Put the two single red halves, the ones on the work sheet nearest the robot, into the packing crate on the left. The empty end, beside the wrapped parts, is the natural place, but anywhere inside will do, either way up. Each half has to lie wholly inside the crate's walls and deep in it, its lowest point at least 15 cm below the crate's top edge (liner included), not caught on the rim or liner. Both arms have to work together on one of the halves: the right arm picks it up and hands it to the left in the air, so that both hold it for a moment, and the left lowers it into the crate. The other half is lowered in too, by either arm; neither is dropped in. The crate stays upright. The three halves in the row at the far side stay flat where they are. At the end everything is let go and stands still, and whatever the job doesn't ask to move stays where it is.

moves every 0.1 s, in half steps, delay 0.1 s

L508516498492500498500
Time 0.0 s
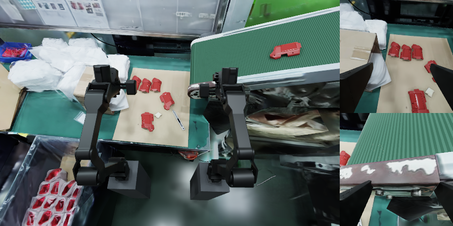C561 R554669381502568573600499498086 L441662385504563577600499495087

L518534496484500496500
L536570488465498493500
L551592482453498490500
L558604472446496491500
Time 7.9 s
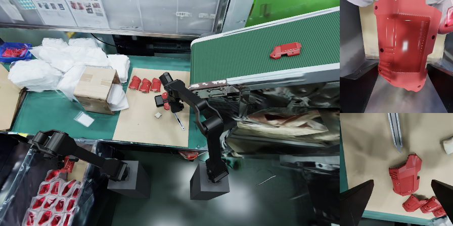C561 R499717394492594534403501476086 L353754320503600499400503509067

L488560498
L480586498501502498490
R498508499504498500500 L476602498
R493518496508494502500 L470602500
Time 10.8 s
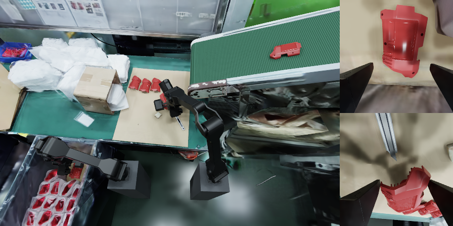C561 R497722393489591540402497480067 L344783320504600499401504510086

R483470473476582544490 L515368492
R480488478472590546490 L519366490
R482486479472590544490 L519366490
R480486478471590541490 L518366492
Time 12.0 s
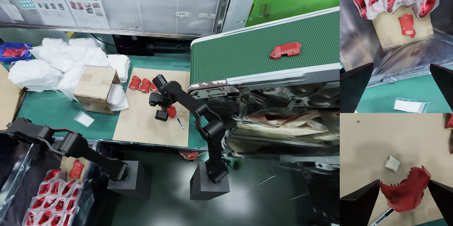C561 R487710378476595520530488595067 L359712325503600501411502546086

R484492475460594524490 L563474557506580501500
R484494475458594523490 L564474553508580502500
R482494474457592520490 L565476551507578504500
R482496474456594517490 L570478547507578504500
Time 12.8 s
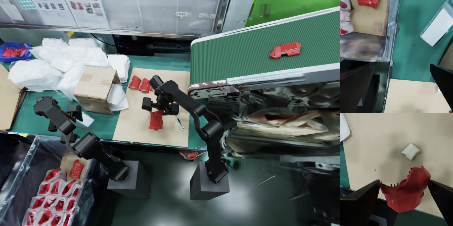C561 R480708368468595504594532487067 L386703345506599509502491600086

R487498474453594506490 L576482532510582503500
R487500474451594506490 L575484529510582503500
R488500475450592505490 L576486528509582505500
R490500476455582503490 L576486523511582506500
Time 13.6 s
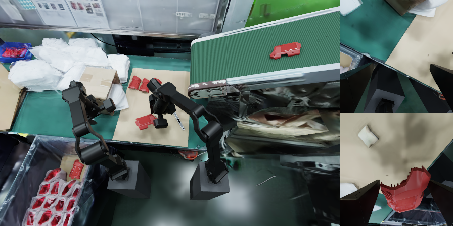C561 R475707360462592491522500402067 L417696356515598512591482537086

L576492507511584504500
L575492504514584503500
L574494502515584501500
L574496497515586501500
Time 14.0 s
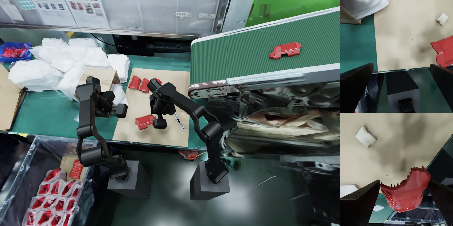C561 R475707359462592491518498402067 L433695357520597511596482478086

L574498494517586502500
L572498493519588503500
L570498493520588502500
L562500490518578501500
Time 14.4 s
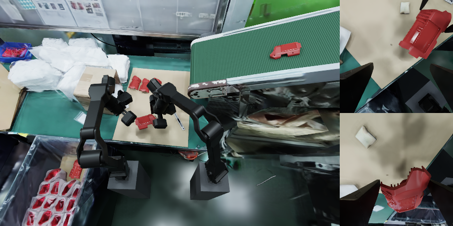C561 R475707359462592491518498402067 L449694356527596508560490420086

L553500490514568499500
L537500495509546500500
L522498496506528501500
L510500499504512500500
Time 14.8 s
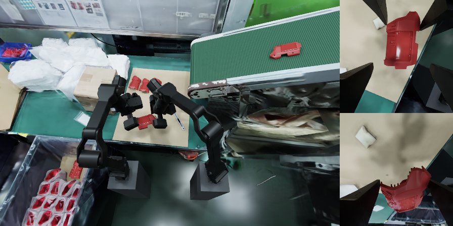C561 R475707359462592491518498402067 L457694355530595505530496405086

hold
hold
hold
hold
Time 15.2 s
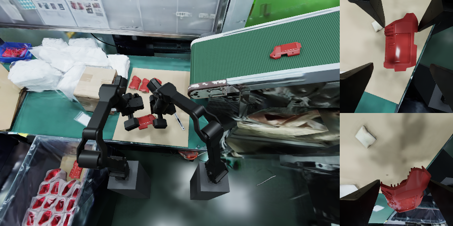C561 R475707359462592491518498402067 L457694355530595505527497404086

L502508501
L503518499504500502500
L510538499507502504500
L514554499511502506500
L514554503507500504500
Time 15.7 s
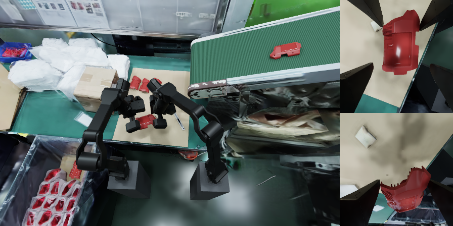C561 R475707359462592491518498402067 L459701354528596509525502403086

L513548505
L509534505
L505522503
L501510503
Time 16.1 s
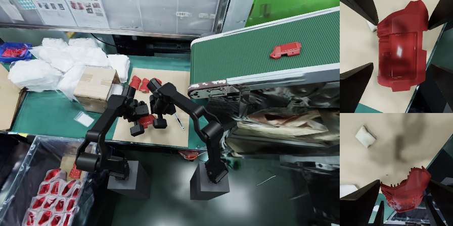C561 R475707359462592491518498402067 L461708355527596510525503403086

L500506500
L500502500500502500462
L500502500500500500462
L500500500500500500477
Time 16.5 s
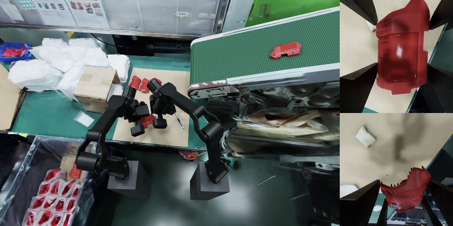C561 R475707359462592491519498402067 L461709355527596510526503403069

L501502498500500500482
L500500500500502500482
L500500500500500500482
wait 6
R500500500500500500520
R500500500501500498520
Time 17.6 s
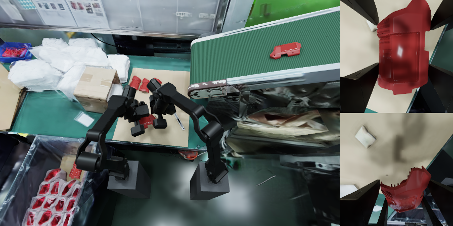C561 R475707359462592491519498402068 L461709355527596510526503403067

R500500500500500500517
hold
hold
hold
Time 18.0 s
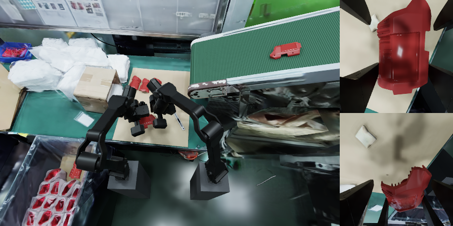C561 R475707359462592491518498402086 L461709355527596510526503403067

hold
R509486500
R512468502
R522446505 L479500493
R528434506 L458500489
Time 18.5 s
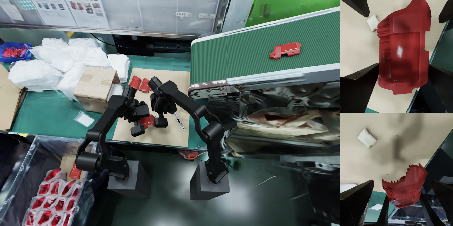C561 R477703360462592491518498402086 L461709355527596510526503403067

R525444504 L418496478498494499490
R513466500 L387494468498488499490
R504486500 L375494462497470501490
R502494501 L382494461496456503490
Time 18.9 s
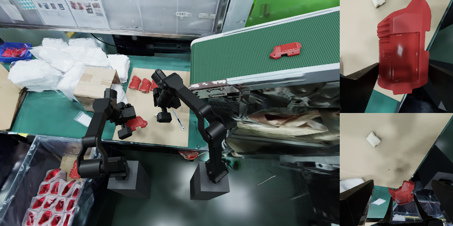C561 R481694361462592491518498402086 L443708350527595512532502405067

L383494464497446501490
L383496464497444501490
L384498462497448501490
L385498460497448501490
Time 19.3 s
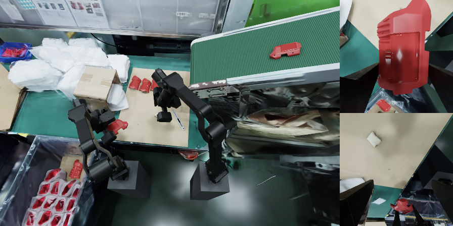C561 R481693361462592491518498402086 L420707343521596519564501423067

L383500455497450501490
L384502453498452499490
L385502447498454499490
L384502441498456499490
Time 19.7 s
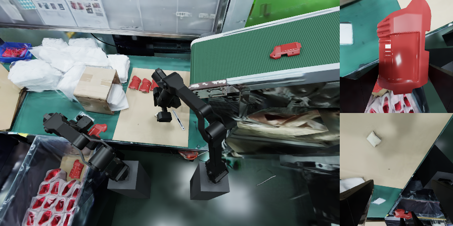C561 R481693361462592491518498402086 L397707334514596523586499450067

L385504435498460499490
L385506431496464498490
L390512426497468496490
L392516423499470497490
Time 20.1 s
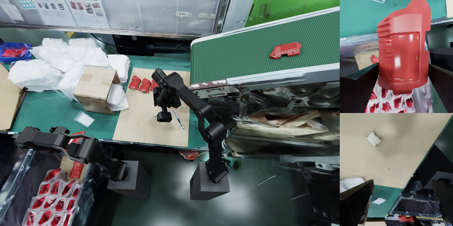C561 R481693361462592491518498402086 L374708320509596525597498475067

L416558436500478500490
L441600454498486499490
L473632478498494499490
L489638492
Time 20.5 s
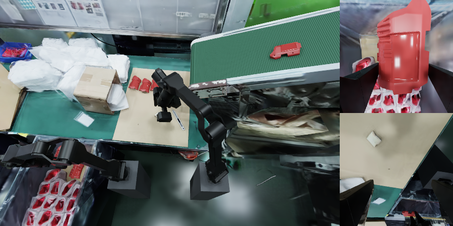C561 R481693361462592491518498402086 L359723309507596526599496489067

L498628499
L498614499
L500578500
L502550501
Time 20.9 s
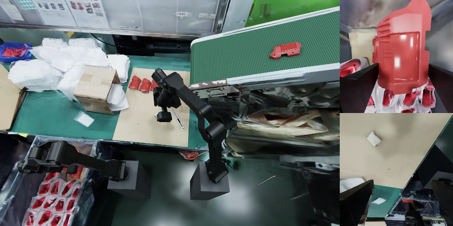C561 R481693361462592491518498402086 L359749308506596526599497489067

L497520501
L500508500
hold
hold
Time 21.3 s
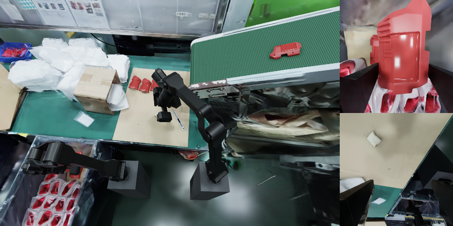C561 R481693361462592491518498402086 L359751308507596526599496489067

L503514499
L505528498
L510562499497498501490
L514588499496498500490
L517606498496500500490
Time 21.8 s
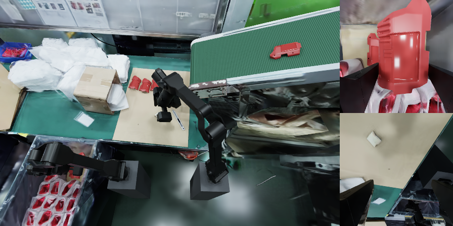C561 R481693361462592491518498402086 L360760308506597525599497489067

L515608497496500500490
L510602499
L507596499
L500578500
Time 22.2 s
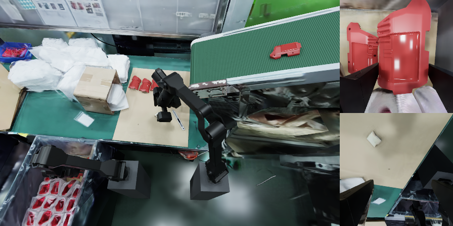C561 R481693361462592491518498402086 L364780308506597522599496490067

L497564501
L497542501
L500528500
L500514500
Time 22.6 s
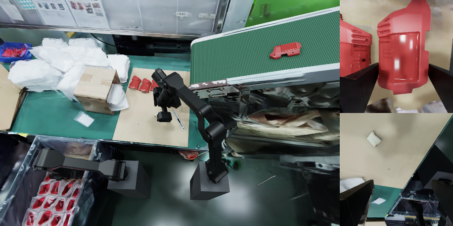C561 R481693361462592491518498402086 L364792308506597522599496490067

L497504501
L500500500500500500516
L500500500499500502516
L500500500500500500514
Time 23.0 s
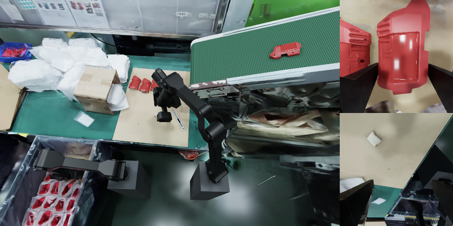C561 R481693361462592491518498402086 L364793308506597522599497490084

hold
hold
L504502500
hold
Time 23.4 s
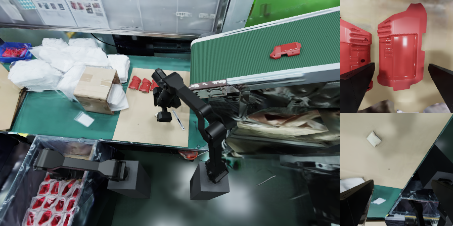C561 R481693361462592491518498402086 L364793308506597522599496490081

hold
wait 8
L500478500
L499454502
L497414501
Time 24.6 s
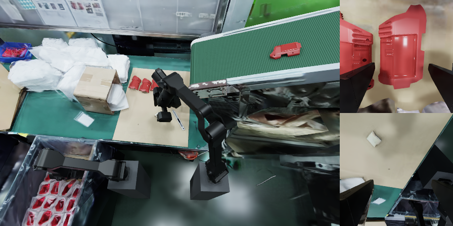C561 R481693361462592491518498402086 L363791308505597522599497490081

L497384501
L496364500
L493360501
L493358501
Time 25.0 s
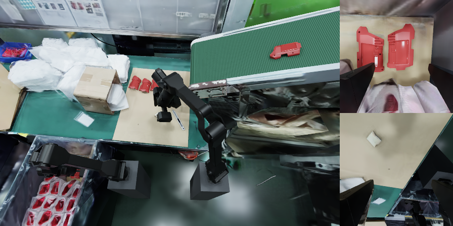C561 R481693361462592491518498402086 L362767308505597522599497489081

L493356501
L492356502
L492356502
L492368502499500502505
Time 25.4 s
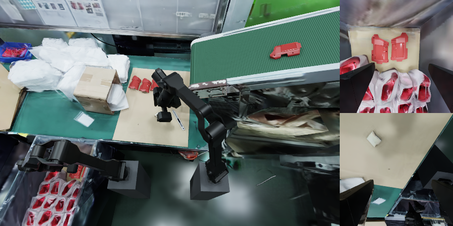C561 R481693361462592491518498402086 L360739308506597522599496489081

L493382501499498502505
L495418502
L496448500
L500478500
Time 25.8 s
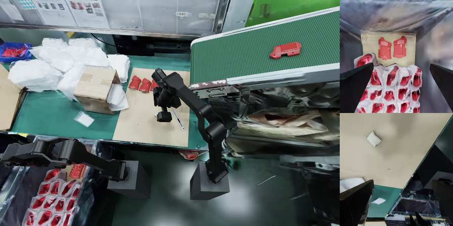C561 R481693361462592491518498402086 L358718309505597522599497490086

L498492499
hold
hold
hold
